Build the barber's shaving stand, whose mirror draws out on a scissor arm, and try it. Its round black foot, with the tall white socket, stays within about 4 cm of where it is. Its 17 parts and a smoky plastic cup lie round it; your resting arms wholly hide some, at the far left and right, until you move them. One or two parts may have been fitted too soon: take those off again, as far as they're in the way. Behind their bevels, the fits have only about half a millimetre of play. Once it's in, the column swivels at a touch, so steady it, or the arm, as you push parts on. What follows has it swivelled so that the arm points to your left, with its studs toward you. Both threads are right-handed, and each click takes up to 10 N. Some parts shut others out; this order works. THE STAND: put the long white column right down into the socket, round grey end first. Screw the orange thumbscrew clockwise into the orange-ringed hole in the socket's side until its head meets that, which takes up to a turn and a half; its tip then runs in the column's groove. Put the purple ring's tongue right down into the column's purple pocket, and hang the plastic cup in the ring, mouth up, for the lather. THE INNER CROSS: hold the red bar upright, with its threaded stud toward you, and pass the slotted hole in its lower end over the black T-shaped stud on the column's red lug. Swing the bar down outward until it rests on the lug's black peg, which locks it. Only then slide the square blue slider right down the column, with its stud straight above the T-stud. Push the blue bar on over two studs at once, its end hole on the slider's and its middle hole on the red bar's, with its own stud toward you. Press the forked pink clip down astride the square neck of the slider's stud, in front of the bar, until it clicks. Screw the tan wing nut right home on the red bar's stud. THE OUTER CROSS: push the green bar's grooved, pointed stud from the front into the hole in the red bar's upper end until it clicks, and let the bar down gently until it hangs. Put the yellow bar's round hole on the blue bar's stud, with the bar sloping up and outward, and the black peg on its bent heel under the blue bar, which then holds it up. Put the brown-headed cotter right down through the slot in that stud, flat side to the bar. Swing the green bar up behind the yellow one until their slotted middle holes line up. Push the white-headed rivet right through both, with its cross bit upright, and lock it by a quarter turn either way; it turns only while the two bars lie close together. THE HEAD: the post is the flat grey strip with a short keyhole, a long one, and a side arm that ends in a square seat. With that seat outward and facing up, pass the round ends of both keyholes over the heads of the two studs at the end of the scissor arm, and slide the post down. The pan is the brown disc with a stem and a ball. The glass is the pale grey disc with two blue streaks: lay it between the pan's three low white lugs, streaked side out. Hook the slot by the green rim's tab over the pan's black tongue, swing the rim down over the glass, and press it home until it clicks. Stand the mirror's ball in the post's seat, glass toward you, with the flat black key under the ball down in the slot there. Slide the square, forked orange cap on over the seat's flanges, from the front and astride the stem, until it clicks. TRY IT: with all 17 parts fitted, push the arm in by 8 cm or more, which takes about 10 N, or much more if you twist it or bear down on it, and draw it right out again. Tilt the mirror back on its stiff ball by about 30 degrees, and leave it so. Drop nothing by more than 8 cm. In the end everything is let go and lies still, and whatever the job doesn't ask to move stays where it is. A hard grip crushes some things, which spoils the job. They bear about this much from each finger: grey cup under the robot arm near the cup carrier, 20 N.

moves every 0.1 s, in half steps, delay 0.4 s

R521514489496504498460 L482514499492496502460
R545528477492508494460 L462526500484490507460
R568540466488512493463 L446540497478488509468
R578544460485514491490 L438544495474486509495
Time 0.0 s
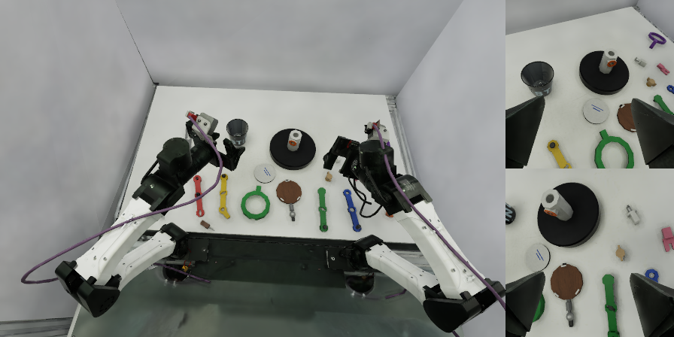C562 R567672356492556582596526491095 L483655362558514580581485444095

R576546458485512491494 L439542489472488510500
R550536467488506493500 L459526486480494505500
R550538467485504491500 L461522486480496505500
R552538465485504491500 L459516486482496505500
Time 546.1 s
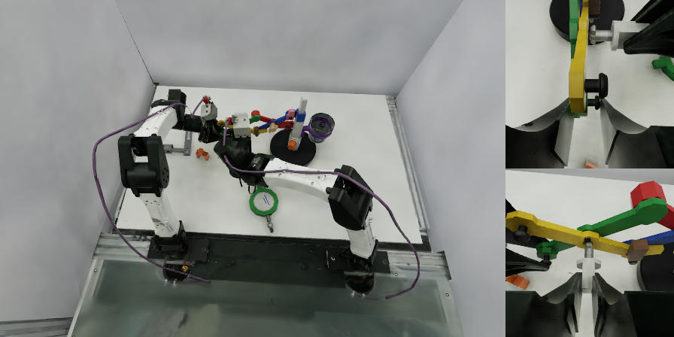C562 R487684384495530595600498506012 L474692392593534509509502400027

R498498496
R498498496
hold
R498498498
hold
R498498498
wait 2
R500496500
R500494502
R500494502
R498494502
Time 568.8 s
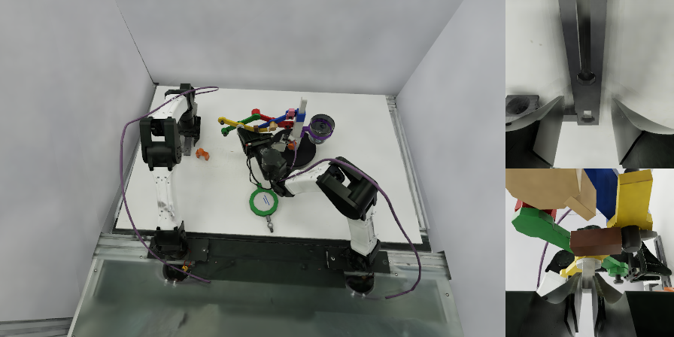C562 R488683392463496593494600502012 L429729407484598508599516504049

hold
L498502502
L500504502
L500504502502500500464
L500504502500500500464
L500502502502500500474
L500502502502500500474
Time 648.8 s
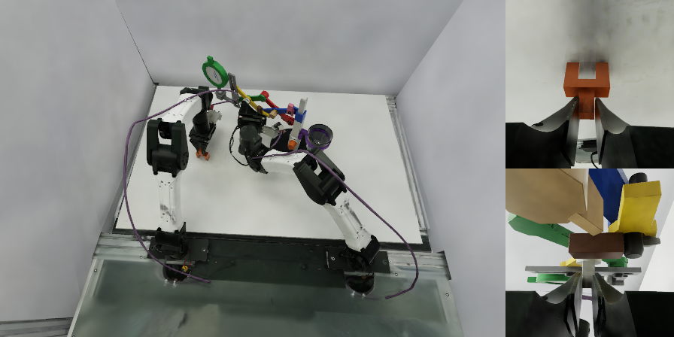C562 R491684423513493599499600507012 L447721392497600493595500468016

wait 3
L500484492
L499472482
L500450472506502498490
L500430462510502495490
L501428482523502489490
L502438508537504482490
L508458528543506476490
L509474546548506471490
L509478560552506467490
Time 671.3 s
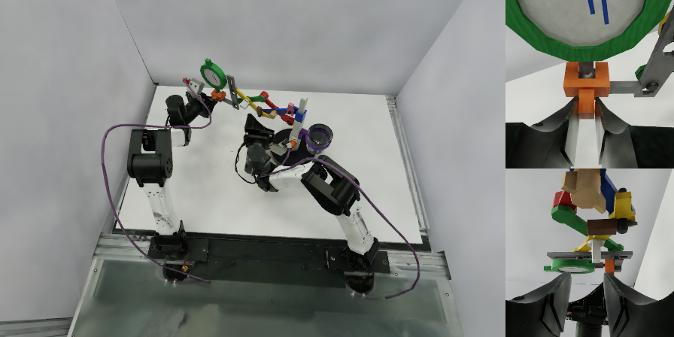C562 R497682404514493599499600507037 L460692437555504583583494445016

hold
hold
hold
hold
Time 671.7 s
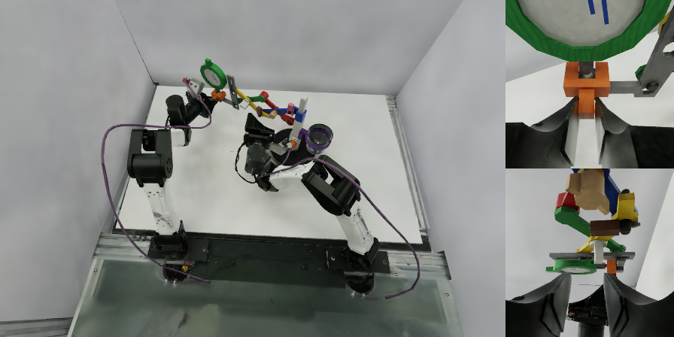C562 R497682404514493599498600507037 L460692437555504583583494445016

L506500496500502500490
L512498493498506500490
L516496493498508500490
L518496491498512498490
L523494489498514498490
L527494486498518498490
L525494487498516498490
L525494487498516498490
L525494487498516498490
L525494487498516498490
L523494487498516498490
L525494487498516498490
L523494487498514500490
L523494487500514500490
L521496485500514500490
L521496485500514500490
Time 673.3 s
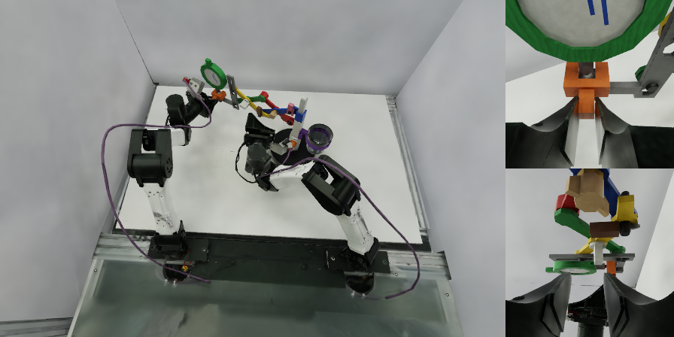C562 R497682404514493599498600507037 L460692437556505583583493445016

L521496487500512500490
L521496487500512498490
L521496487500510498490
L525496487500512498490
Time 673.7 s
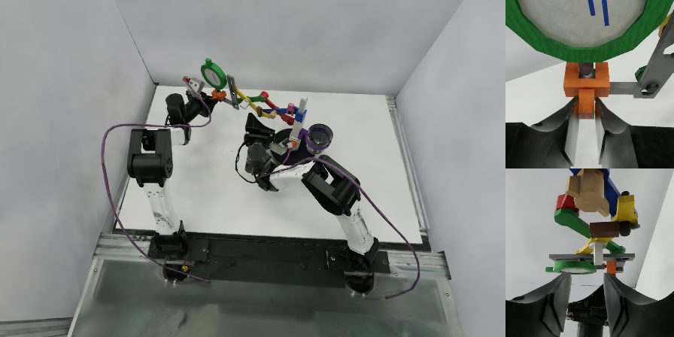C562 R497682404514493599498600507037 L460691437556505583583493444016

L529496484500514498490
L535496480500516498490
L543496478498520498490
L551496473498522498490
L556496471498524496490
L564496466498526496490
L570496462498526496490
L578496458498524496490
L585494451498522496490
L595494447498520496490
L603494440498516498490
L607492436498514498490
L599494440498512496490
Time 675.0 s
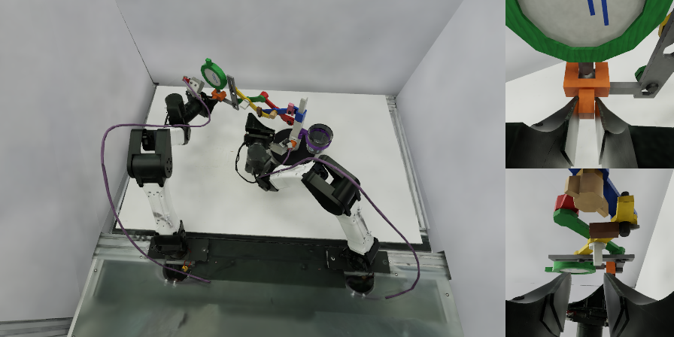C562 R497682404514493599498600507037 L461691437557505582582493443016

L575498450498508496490
L542502466
L524502471496496496490
L527502472496496496490
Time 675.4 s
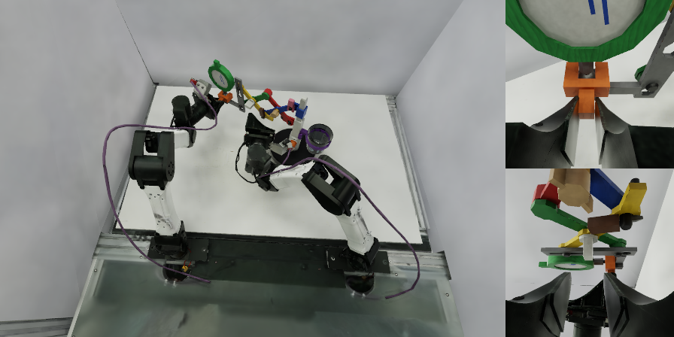C562 R497682404514493599498600507037 L469690433560505580580495441016

L530502470496494496490
L530500470496494496490
L527500472496494496490
L517502479496492496490
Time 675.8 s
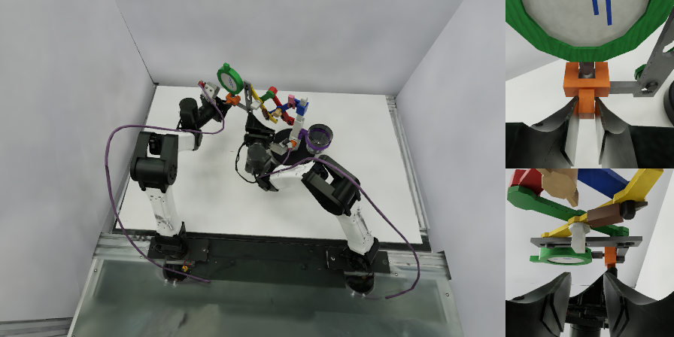C562 R497682404514493599498600507037 L475690430561504579579496439016

L507502484496492496490
L501502486496492496490
L499502486496492496490
L499502486496492496490
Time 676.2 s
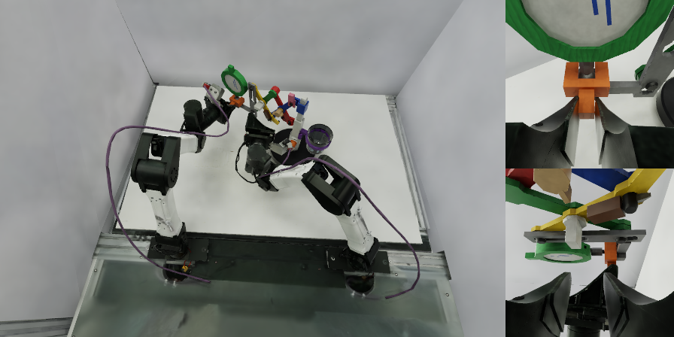C562 R497682404514493599498600507037 L479689427562505579579496438016

L499502488496492496490
L499502490496494496490
L500502496496496496490
L498502498496496496490
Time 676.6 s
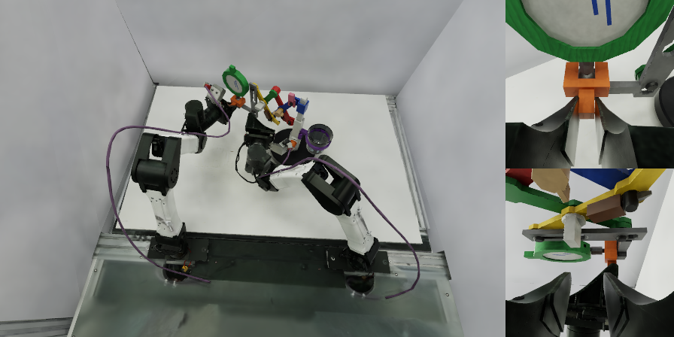C562 R497682404514493599498600507037 L480689427562505579579496439016

hold
hold
hold
hold
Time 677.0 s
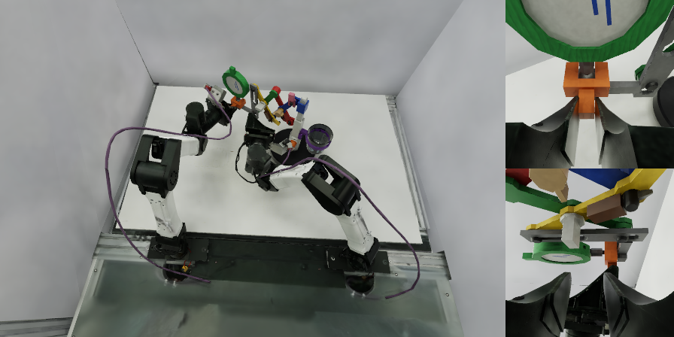C562 R497682404514493599498600507037 L480689425560505580580495440016

L490502507498496498490
L483502511
L469504518500492500490
L455504527500488500490
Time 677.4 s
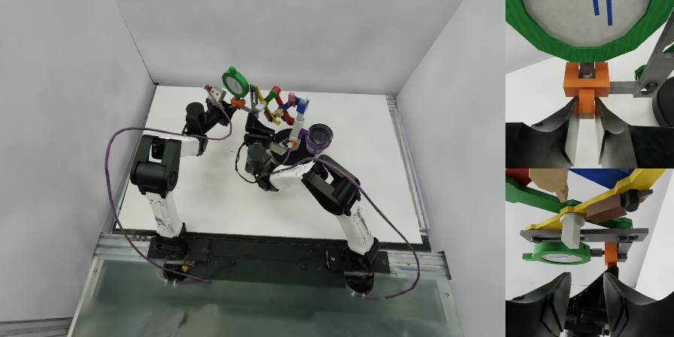C562 R497682404514493599498600507037 L480689425559505580580495441016

L442504533502484500490
L430504540502482502490
L420504544502478502490
L409504553502476502490
L399506560504474504490
L393506564504472504490
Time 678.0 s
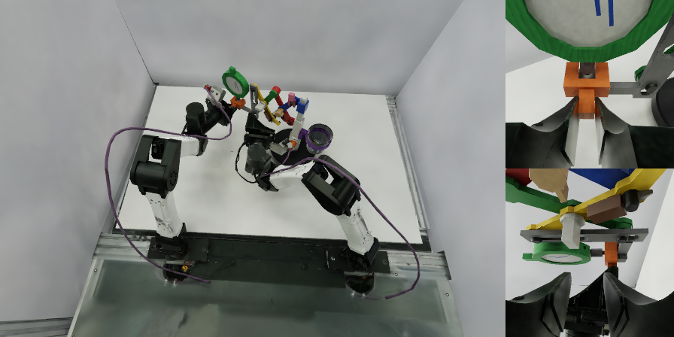C562 R497682404514493599498600507037 L480689425559505580580493441016

L395506564504472504490
L395504564504472504490
L401504560504472504490
L399504560504472504490
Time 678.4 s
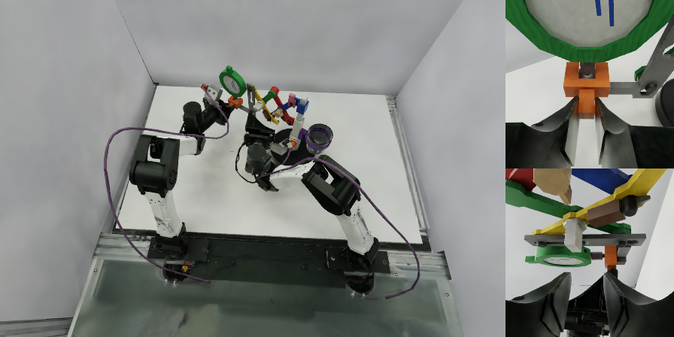C562 R497682404514493599498600507037 L477690426559505581581493442016

L403504557504472506490
L401504560504472506490
L401504556504470506490
L399504556504470506490
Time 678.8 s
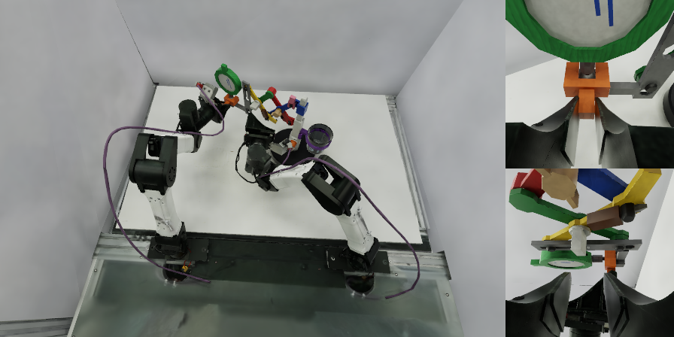C562 R497682404514493599498600507037 L473690429558505581581493442016

L403504555504470506490
L403504557504470506490
L397504558506470506490
L397504556504468506490
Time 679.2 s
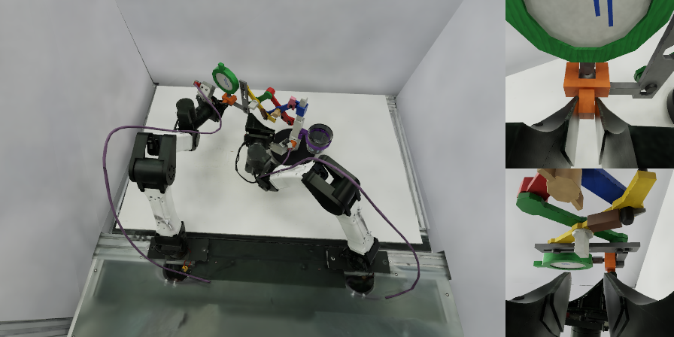C562 R497682404514493599498600507037 L471690430558505581581492442016

L397504554504468506490
L399504554504468506490
L399504554504468506490
L401504552504468508490
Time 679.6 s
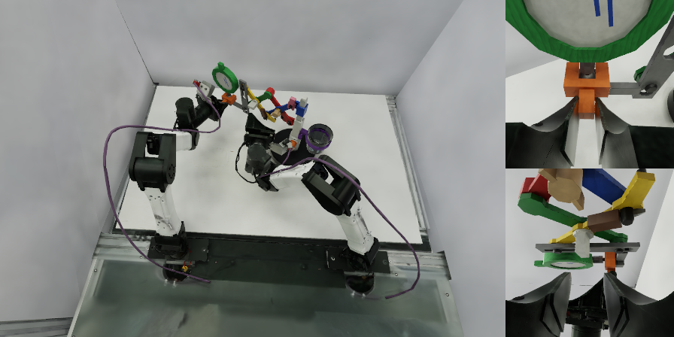C562 R497682404514493599498600507037 L471690431559505581581492441016

L407504549504468508490
L420502542506472508490
L442500531506476508490
L467496520506484508490
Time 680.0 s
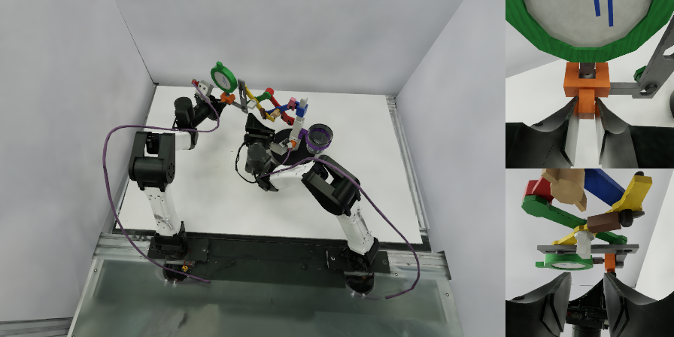C562 R497682404514493599498600507037 L469690432558505581581492442016

L485494513506490508490
L485494513506490506490
L487496511506490506490
L486496509504490506490
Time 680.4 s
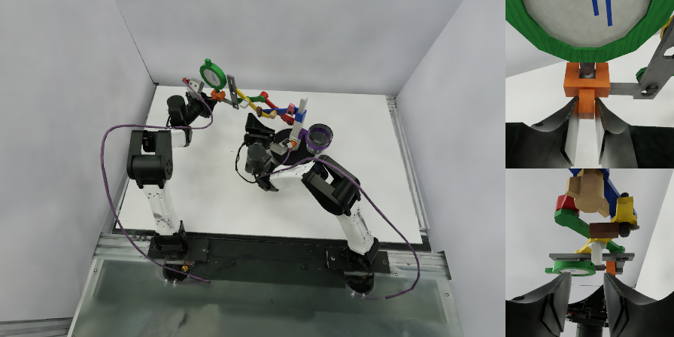C562 R497682404514493599498600507037 L460691436551505586586491449016

L486496509504490506490
L484496507504492504490
L484496507504492502490
L484498507502492502490
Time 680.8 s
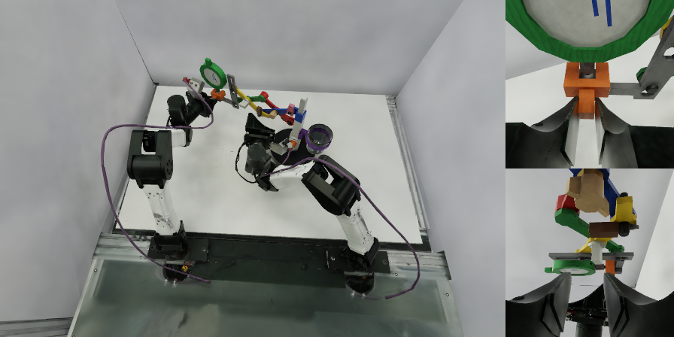C562 R497682404514493599498600507037 L460691437551505586586493450016

L484498507502492502490
R479504511496498500500 L494502498500500498490
R461508520494498498500 L502508494498508496490
R457508522494498498500 L504508492498510496490
R456510531494498498500 L504508492498510496490
R462528530492496494500 L504508492496510496490
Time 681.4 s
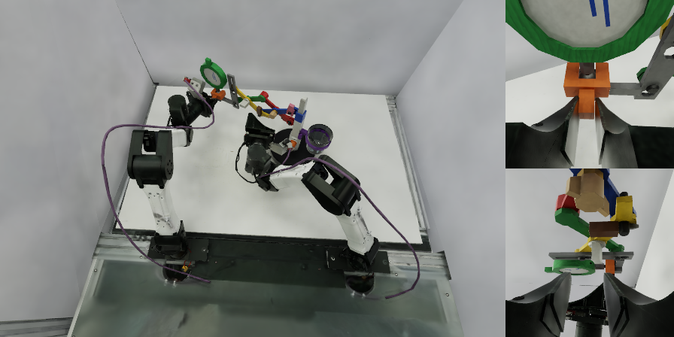C562 R497682404514493599498600507037 L460691437550505586586494450016

R464538532492496492500 L504508492496508496490
R470534530492496492500 L504508492496508496490
R478526529494496494500 L503508490496508496490
R484520529496496496500 L504508492496508496490
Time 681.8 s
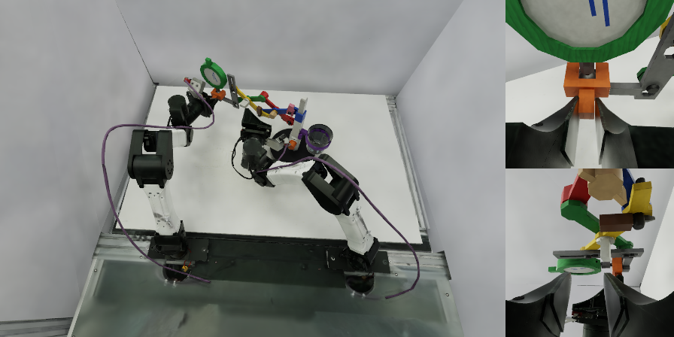C562 R494679407514494599497600506037 L460691437550505586586494450016

R488518531 L504508492496508496490
R488520533 L504506494498506496490
R486522533 L506506494
R485520527 L506506496
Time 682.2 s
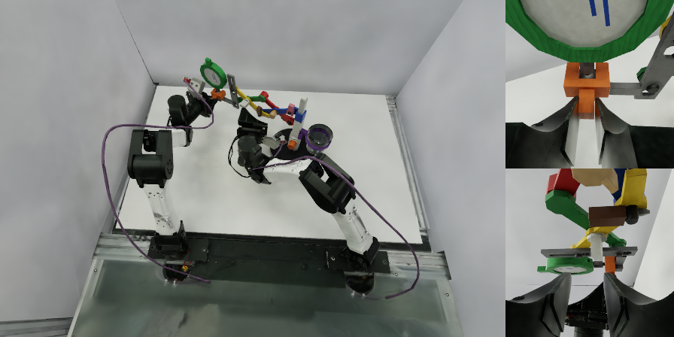C562 R491681410514497599499600503037 L460691437551505586586494449016

R483518519 L506506496
R485516513 L506506496
R483514511 L506506496
R485514511 L506506496
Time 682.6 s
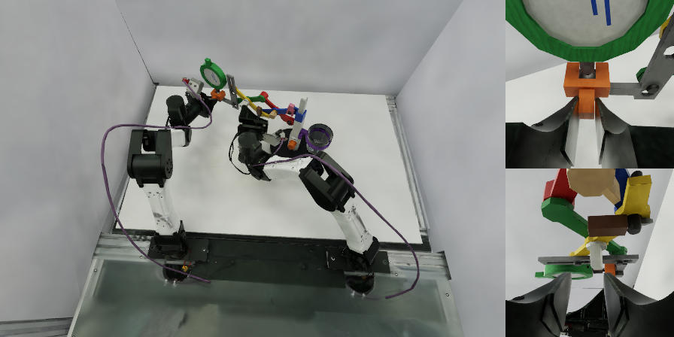C562 R492682413514497599499600503037 L460691437553504585585493447016

R485514511 L504506496
R486514509 L504504496
R492512506 L504504496
R498504504 L504504496
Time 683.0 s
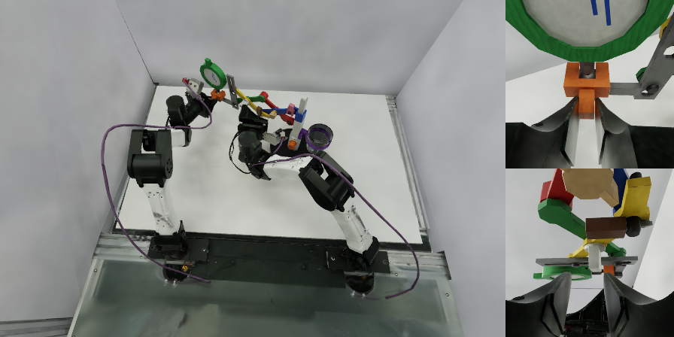C562 R492682413514498599500600502037 L460691437553504585585492447016

R500496502 L504504496
R502494502 L504504496
R502494500 L504504496
L504504496
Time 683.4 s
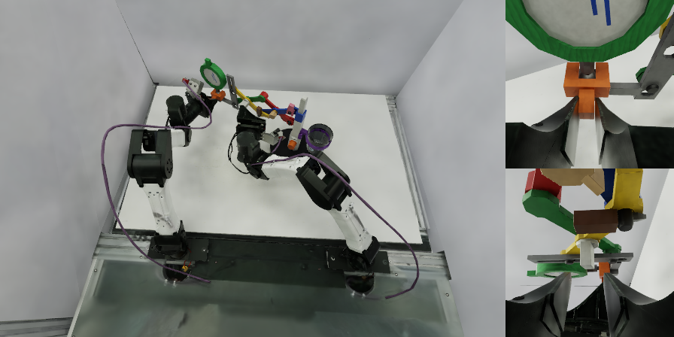C562 R490684414512498599500600502037 L460691437553504585585492447016

L504504496
L504504496
L504504498
L504504498
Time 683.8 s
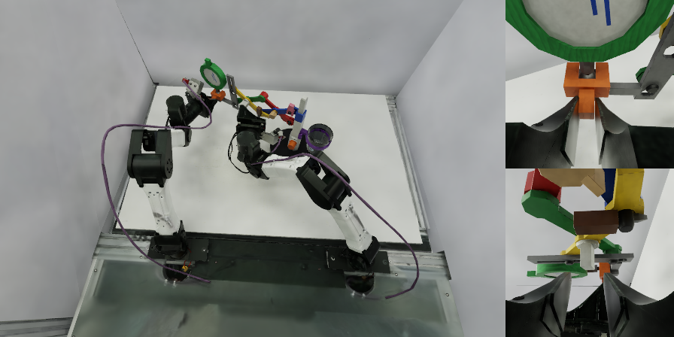C562 R490684415512498599500600502037 L460691437553504585585492447016

L504504498
L504504498
L502502498
L502504498
L502504498
L502502498
L502502498
L502504498
L502502498
R502498508
R503498518
R503498524
R502498528
R497506526
R493516522
R489524523496494496500
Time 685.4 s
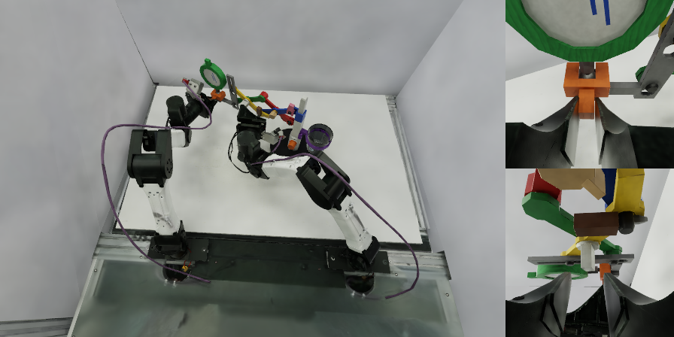C562 R490683415513498599500600502037 L460691437553504585585492447016

R491522523498494496500
R491520519498496496500
R491520513498496496500
R488520507498496496500
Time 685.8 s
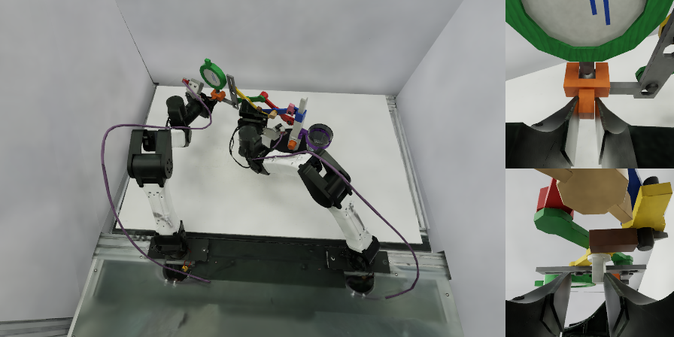C562 R492681419514497599498600504037 L460692437553504585585492447016

R488518505498496496500
R488518505498496496500
R488518505498496496500
R490518505
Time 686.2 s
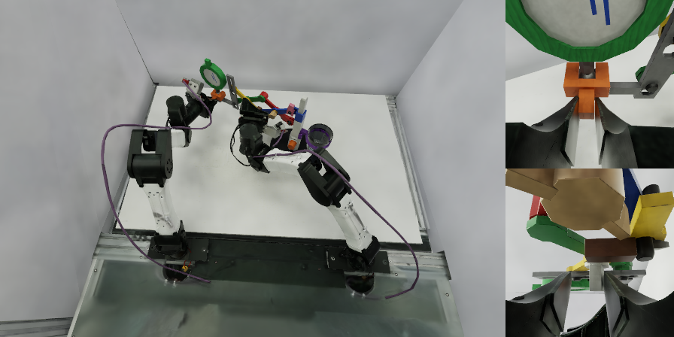C562 R492681421513497599498600504037 L460692437553504585585492447016

R494512502
R498504500
hold
R500496500
R502496500
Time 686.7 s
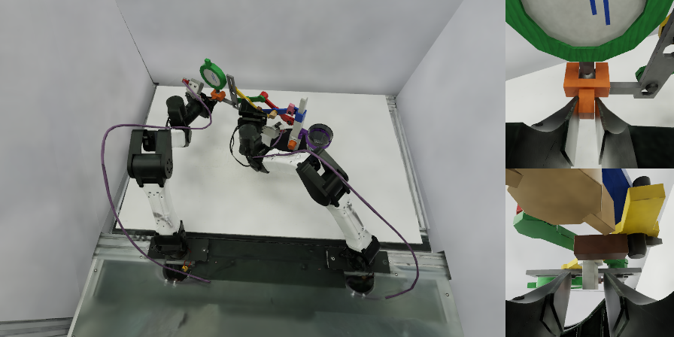C562 R491684421512497599499600503037 L460692437553504585584492447016

R502496500
hold
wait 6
R502498500500500500462
R500498500500500500462
